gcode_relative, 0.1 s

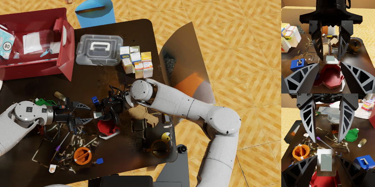R 368 158 223, -20 81 -56, 97 24 1, 33. L 358 203 245, 20 -78 -60, -97 -26 0, 50. Camera 69 -40 1194, 38 2 -92, 1 -100 -1

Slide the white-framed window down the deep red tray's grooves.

T1 G91 G1 X0.0 Y0.0 Z0.0 A0.0 B0.0 C0.0 S0.0
T2 G91 G1 X0.5 Y-1.4 Z-0.7 A0.1 B0.1 C0.0 S49.5
